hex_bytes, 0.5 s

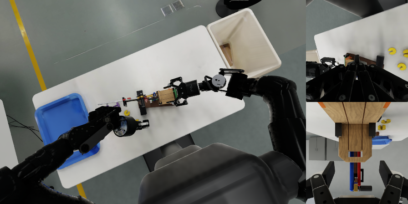R 68 782 130, -90 40 -17, 19 0 -98, 75. L -31 688 -23, 51 86 -2, -84 50 -19, 0. Camera 926, 0 99 12, 100 0 0

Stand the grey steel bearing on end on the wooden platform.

800802805800800800252800800800800800800FFF
